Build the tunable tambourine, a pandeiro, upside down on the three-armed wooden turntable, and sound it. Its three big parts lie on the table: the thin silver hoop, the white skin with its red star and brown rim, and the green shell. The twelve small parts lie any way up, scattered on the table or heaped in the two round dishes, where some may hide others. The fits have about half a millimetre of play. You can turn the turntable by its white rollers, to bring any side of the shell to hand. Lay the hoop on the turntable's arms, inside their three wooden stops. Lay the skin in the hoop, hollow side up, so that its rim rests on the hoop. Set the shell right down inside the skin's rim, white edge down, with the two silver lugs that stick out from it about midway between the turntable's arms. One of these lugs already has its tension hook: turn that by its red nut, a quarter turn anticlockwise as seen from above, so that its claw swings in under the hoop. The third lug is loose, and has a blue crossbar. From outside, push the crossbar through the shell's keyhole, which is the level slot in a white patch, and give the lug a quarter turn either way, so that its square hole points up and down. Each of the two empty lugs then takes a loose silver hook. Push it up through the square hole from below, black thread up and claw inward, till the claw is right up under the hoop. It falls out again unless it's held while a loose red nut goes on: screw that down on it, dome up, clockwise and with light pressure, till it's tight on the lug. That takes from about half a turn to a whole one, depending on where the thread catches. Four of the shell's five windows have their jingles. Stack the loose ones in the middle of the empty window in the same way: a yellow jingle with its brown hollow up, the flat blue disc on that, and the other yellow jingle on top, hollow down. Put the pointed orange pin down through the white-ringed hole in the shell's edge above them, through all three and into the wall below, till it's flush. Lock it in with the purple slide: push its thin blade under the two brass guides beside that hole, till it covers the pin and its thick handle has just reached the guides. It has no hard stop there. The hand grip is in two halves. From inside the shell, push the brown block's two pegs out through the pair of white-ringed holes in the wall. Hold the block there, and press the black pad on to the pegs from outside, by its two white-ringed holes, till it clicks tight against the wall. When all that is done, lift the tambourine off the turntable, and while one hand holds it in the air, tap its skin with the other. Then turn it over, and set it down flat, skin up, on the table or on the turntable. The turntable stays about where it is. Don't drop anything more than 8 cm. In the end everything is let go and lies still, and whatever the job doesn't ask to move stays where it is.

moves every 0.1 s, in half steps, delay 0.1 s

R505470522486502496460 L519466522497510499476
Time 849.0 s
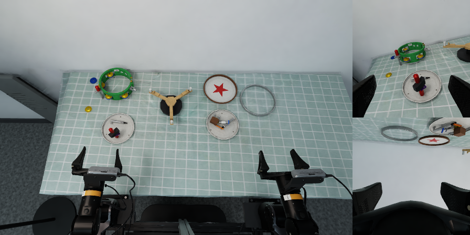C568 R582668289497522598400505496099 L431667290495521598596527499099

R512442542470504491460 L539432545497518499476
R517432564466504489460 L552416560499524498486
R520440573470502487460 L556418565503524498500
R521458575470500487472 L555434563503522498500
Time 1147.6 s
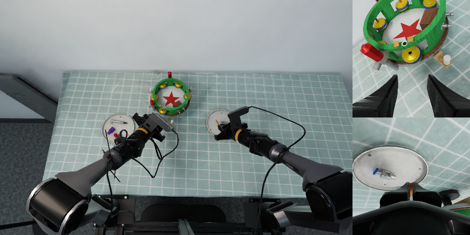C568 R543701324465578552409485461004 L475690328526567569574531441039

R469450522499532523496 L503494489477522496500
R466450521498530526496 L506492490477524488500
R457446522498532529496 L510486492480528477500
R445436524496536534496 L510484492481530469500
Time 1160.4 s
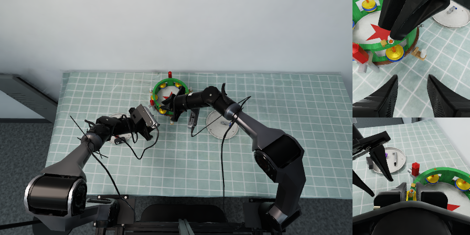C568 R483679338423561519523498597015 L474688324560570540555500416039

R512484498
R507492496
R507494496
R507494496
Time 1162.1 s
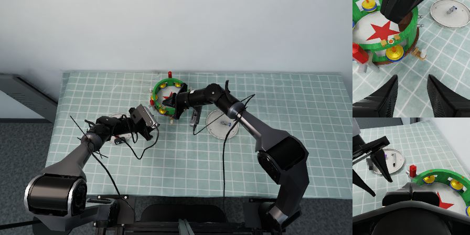C568 R484676338424562520524498597000 L474688324560570540555500416039

R478522501499500494500
R478522501496500493500
R478522501496500493500
R484520500
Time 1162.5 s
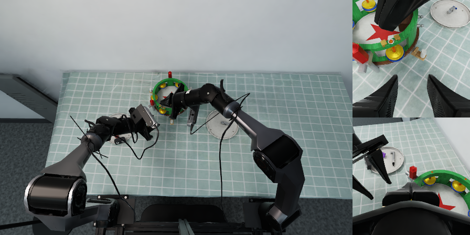C568 R481677339426565520524498597000 L474688324560570540555500416039

R487518498
R491514496
R491514496
R491512496
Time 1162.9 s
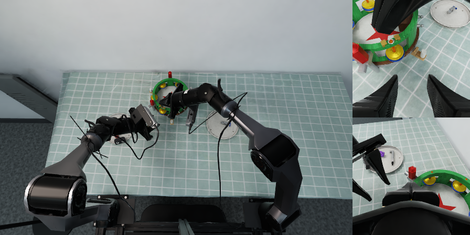C568 R481678339427566520525498597000 L474688324560570540555500416039

R491512496
R493510495
R496508497
hold
hold
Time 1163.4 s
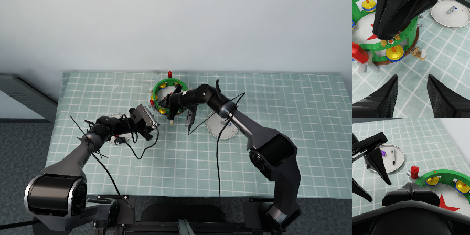C568 R480680339428566519524499597000 L474688324560570540555500416039

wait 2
R500502500
R500504500
R500504500
R500506500
R499508498
R499508498
R499508498
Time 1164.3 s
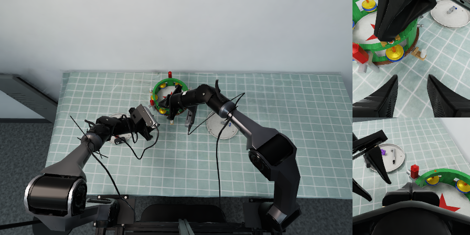C568 R480681339428567518523499597000 L474688324560570540555500417039

R499508498
R499508498
R499508498
R500508500
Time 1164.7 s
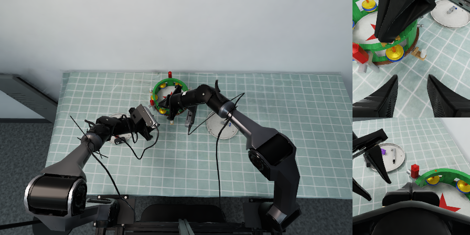C568 R480681339428567518523498597000 L474688324560570540555500417039

R500510500
R500510500
R500510500501500502500
R502512499
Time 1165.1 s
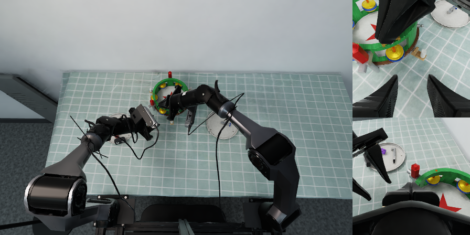C568 R480681339428567518522498597000 L474688324560570540555500417039

R502510499
R503508501
R500500500500500500500
hold
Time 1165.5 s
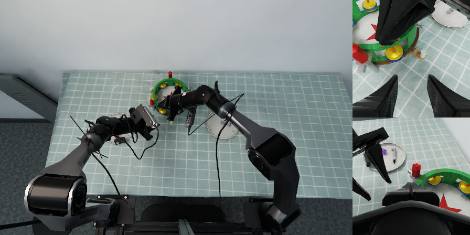C568 R479682339427566518522497598000 L474688324560570540555500417039

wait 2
R500478500502500499500 L486504499491488500500
R502454499504498500500 L470510500482474501500
R502452499518492495500 L457512501475464500507
R503452496532486491500 L448512501474462503507
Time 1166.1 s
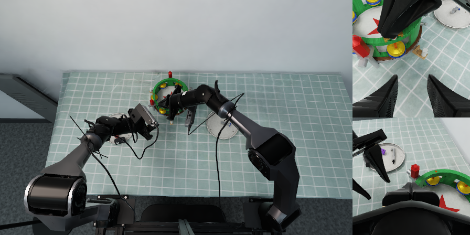C568 R479680339428566519521496598000 L473689324558572540561494421040

R504458495542482488500 L444510499475460505500
R506466494546480488500 L443508500475462505500
R513474495547480485530 L440504503477460504500
R518478495547480485530 L438504504477460504500
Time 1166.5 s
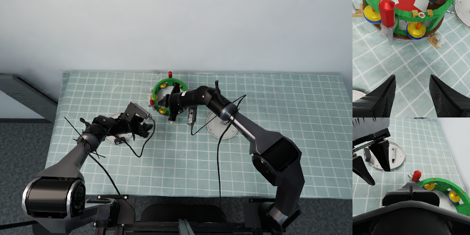C568 R480676337429567524511477597004 L464692323548579539577483438045

R518478492546480484521 L439502502477462504500
R520476491548478483500 L439502502475462505500
R524478489547478481500 L440504499475462505500
R527478487547478481500 L442504498474462503500
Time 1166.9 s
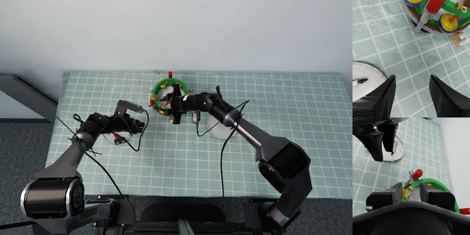C568 R483674335432567530497456590029 L455693324539584537588477459045

R529480486546478479500 L441508496474464503500
R531482485546478479500 L443510495472464504500
R531482483545476478500 L443512495472464504500
R533484482545476478500 L443512497472462504500
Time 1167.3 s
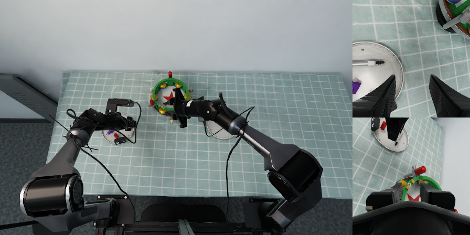C568 R487674332436567537480439577029 L446693324531590531595473482045

R537484480545476478500 L443512497471462502500
R537484480545476478500 L445512496471462502500
R538486479545476478500 L447512495472462504500
R538486479543476478500 L447514495472462504500
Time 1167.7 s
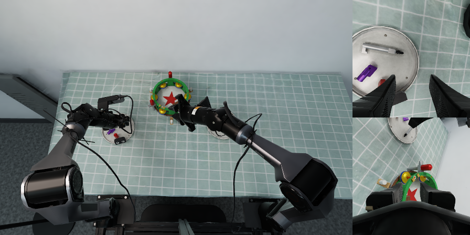C568 R493673328439567542463429559029 L438695323525594523596473507045

R539486476543474478500 L450514496472462504500
R541486475542474477500 L451514495472462504500
R543486474544474476500 L456514495471464505500
R543488474544474476500 L458516494471464505500
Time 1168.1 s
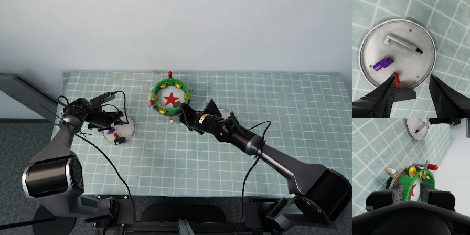C568 R500674324441566547447425539029 L431697323521597513592476532045

R543488474544474476500 L460518495472462504500
R543490474544474476500 L462518494471462502500
R543488474544474476500 L468518495471462502500
R542490472544474476500 L472518495472462504500
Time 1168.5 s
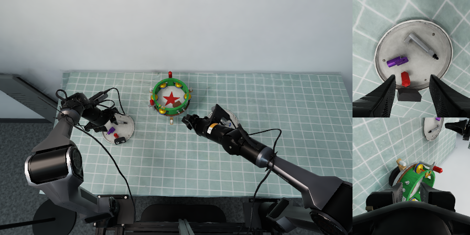C568 R507674318443564552433428516029 L425700323519598502583483554045

R542488472542474477500 L477520495471462505500
R544488471542474477500 L481522495471462505500
R544488471544474476500 L485528494475468505500
R544490471544474476500 L487532493480474504500
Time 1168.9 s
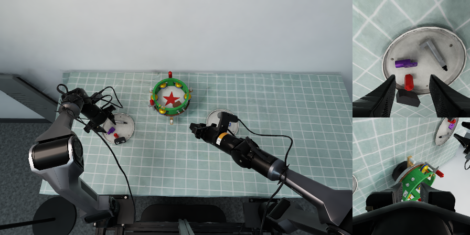C568 R515675313444561556423437492029 L423704322519598490569494572045

R543490474545474478500 L491522496489486504500
R543490474545476478500 L492512498495494503500
R543488474545476478500 L492502498
R544488476544478476500 L492500498
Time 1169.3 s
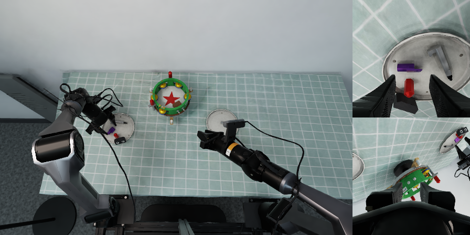C568 R521675307443557559419451468029 L423707322520597485563499578045

R544488476545480478500 L492500498
R543488478543482478500 L493500499
R530488488532488487500 L495500498
R526486490530490488500 L496500500
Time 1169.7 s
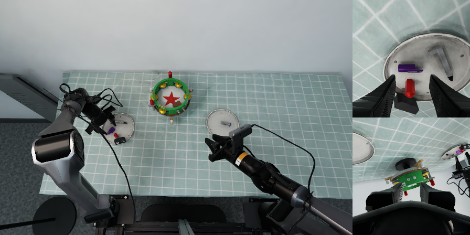C568 R528675303443552563418471450029 L422707322519597485563499578045

R524486489528490489500
R525486488530490488500
R519488494523494492500
R516488496521494493500
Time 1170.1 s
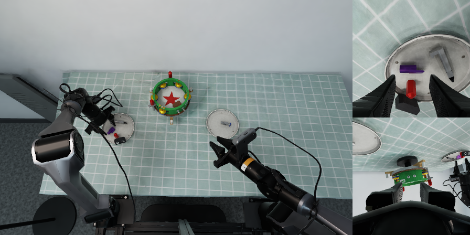C568 R532675300442548566420483442029 L422707322519597485563500578045

R516486496519494494500
R518488495522494495500
R517488493521494493500
R515488494523494492500
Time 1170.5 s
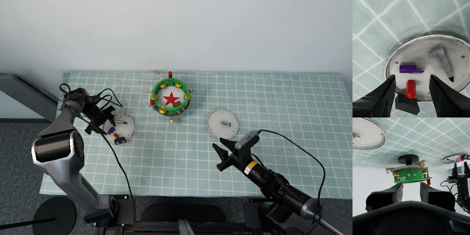C568 R534675299442545568422491439029 L422707322519597485563500578045

R511488499518496495500
R507488501512498498500
R504488503508500502500
R504488503506500503500
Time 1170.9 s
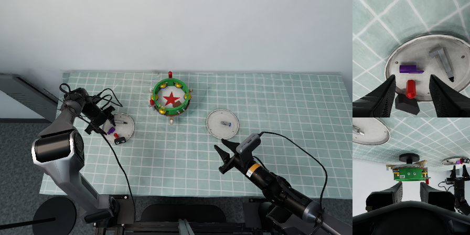C568 R535675298442543569423498436029 L422707322519597485563500578045

R504488503505500502500
R502488503
R501492502
R501494502
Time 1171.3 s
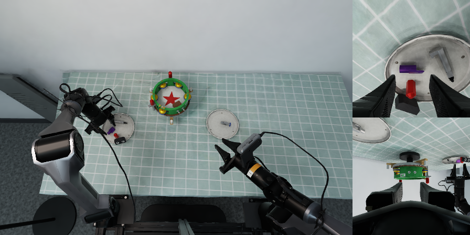C568 R536674298441542569423499436029 L422707322519597485563500578045

R501496502
hold
hold
hold
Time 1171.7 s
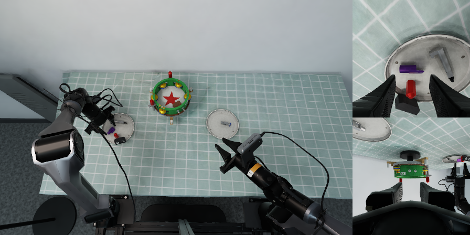C568 R536673298441541570423499436029 L422707322519597485563500578045

hold
L502506499501498502500
L502512499
L503516498502498503500
L504518495
L503522494502498503500
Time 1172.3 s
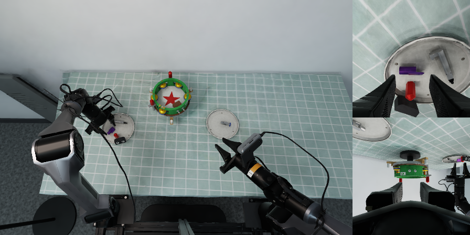C568 R536673298441541570423499436029 L421708322518597486562500579045

L506522494
L506518494
L506516494
L506516494
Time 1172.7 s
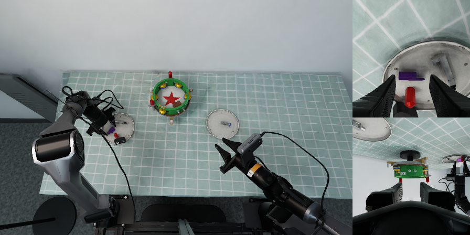C568 R536673298441541570423499436029 L421710322517598488561499579045

L506516494
L506518494
L506518494
L506518494
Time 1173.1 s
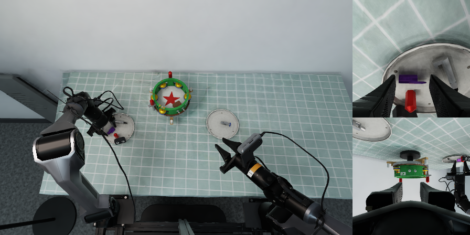C568 R536673298441541570423499436029 L421712322517598488561500580045

L507514492
L507510492
L508506493
L506506494
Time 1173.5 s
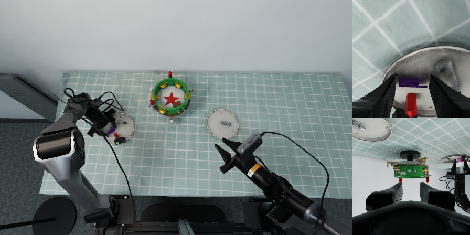C568 R536673298441541570423499436029 L421713322516598487560500580045

L506506494
L506504494
L504504495
L500500500
hold
L500498500
L498496501
L498494501
L498494501
L497492502
L498492501
L498492501501500502495
L498490501501500502495
L498492501497500495500
L497492499491498489500
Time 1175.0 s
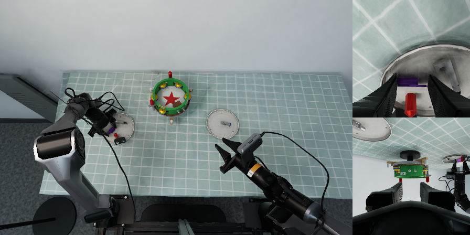C568 R536673298441541570423499436029 L421713322516598487561500579041

L496492500494500490500
L497494504496498493500
L500496504500498496460
L500496504501496497460
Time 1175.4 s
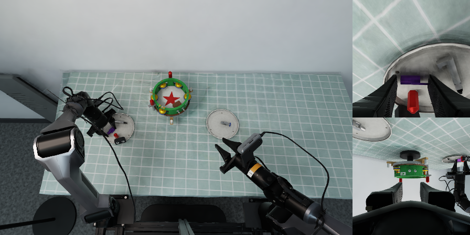C568 R536673298441541570423499436029 L421713321519597484562501579039

L498496505501496497464
L498496505501496497464
L498498505501498497464
hold
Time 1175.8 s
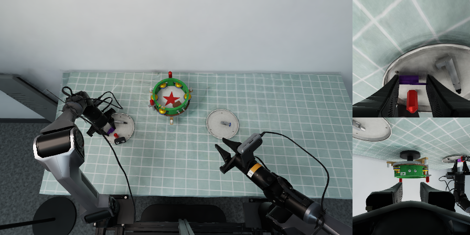C568 R536673298441541570423499436029 L421713321520597484561500579036

hold
hold
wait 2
L500476500503500501490
L500454500
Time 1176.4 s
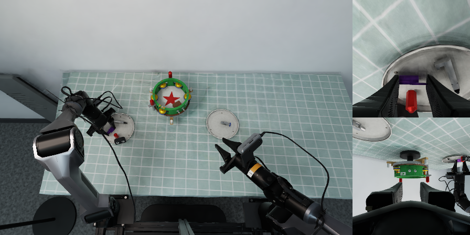C568 R536673298441541570423499436029 L421712321521596484561500579036

L501448506522498502490
L500452512536496503490
L498464522547496506490
L497472531550498509490
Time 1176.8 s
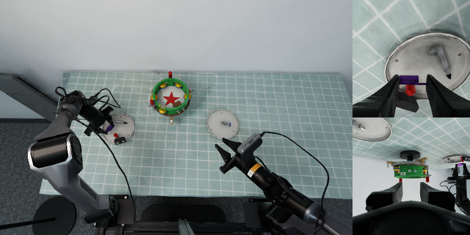C568 R536673298441541570423499436029 L422705322521597493560492579036

L496476543552500512490
L496476550553500514490
L494476560553502517490
L492476568552502519490
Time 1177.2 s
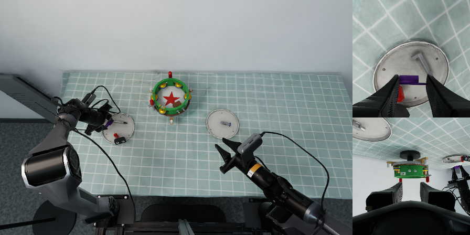C568 R536673298441541570423499436029 L421702328517597520561474575036

L493476579549504523490
L495476585549504526490
L495478590545504528490
L492482593544502530490
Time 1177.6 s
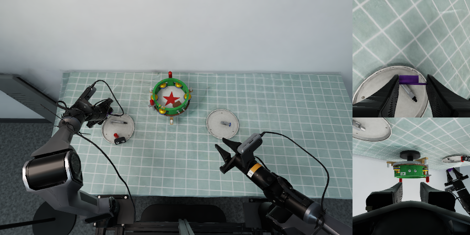C568 R536673298441541570423499436029 L420700340507590544566463566036

L493492566530500522490
L494494567529500523490
L494492576529500527490
L496492566524500523490
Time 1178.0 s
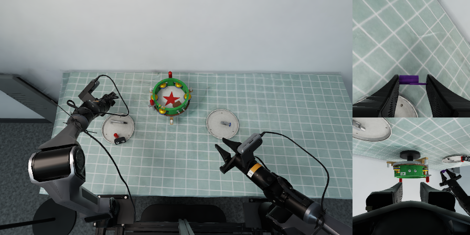C568 R536673298441541570423499436029 L419699352497581558571461558036

L493488575526498527490
L490488581529496532490
L492488568524496528490
L491490571525494532490
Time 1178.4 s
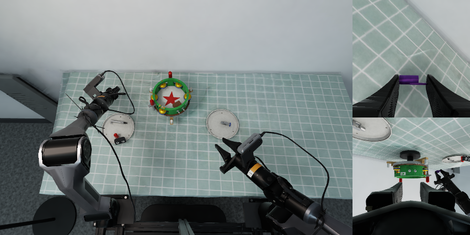C568 R536673298441541570423499436029 L419700363487572568576464554036

L491492578525492537490
L490496585526490543490
L490496581528488546490
L490498569526484547490
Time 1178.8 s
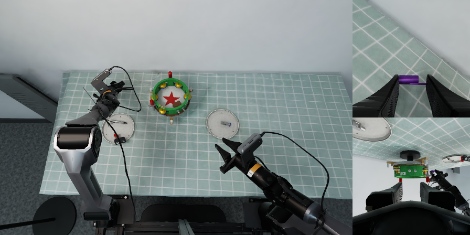C568 R536673298441541570423499436029 L418701376472560575580472553036

L491498562523482546490
L495492540517486534490
L494494531516484532490
L492494527516484532490
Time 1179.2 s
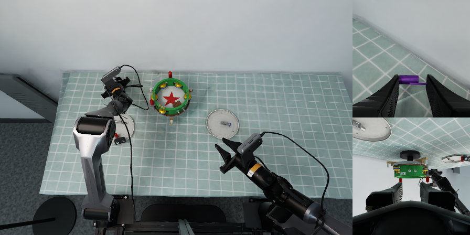C568 R536673298441541570423499436029 L417704385455545577581485556036

L494492522514486529490
L496496514512484530490
L499496510511482533490
L499494507512484530490
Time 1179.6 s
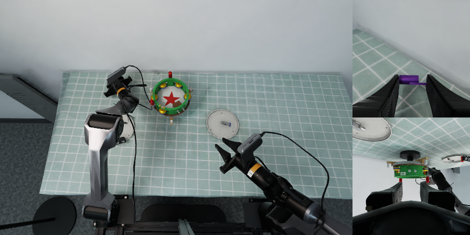C568 R536673298441541570423499436029 L415706388443534575578494562036

L502498503509490520490
L501498502506494510490
L501498502506498506490
L501498502505498504490
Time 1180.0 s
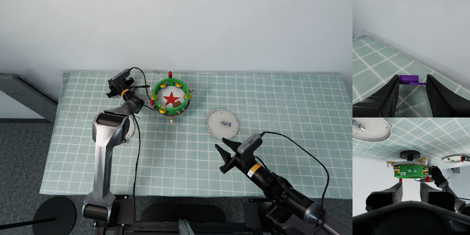C568 R536673298441541570423499436029 L415709389437527573575500566036

L503494501505498504490
L504488503506500503490
L503484501506500503490
L503482501506500503490
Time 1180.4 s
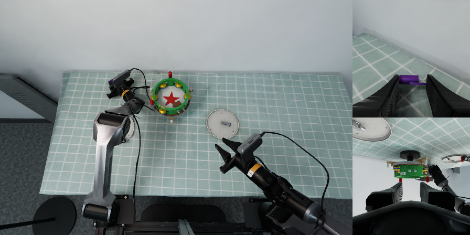C568 R536673298441541570423499436029 L415710389436527572575500566036

L503482501506500503490
L503482501506500503490
L505486502506500503490
L505490502
L505492502
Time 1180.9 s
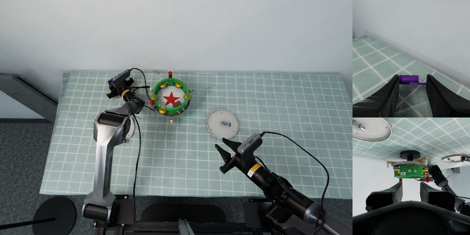C568 R536673298441541570423499436029 L415709389436525572575500566036

L503498501
L500498500
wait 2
L498506501
L498512501
L500514500
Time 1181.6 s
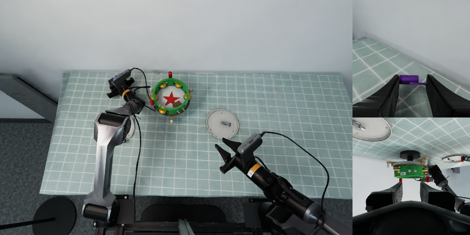C568 R536673298441541570423499436029 L415709389436524573575499566036

L499516498
L498514501
L498512501
L500512500
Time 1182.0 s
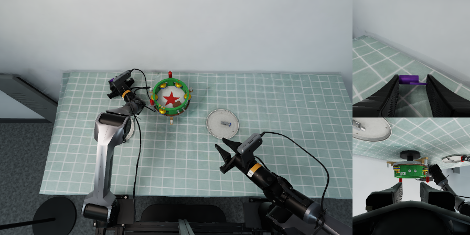C568 R536673298441541570423499436029 L415710389436524573575499566036

L498512501
L499512503
L499512503
L500500500
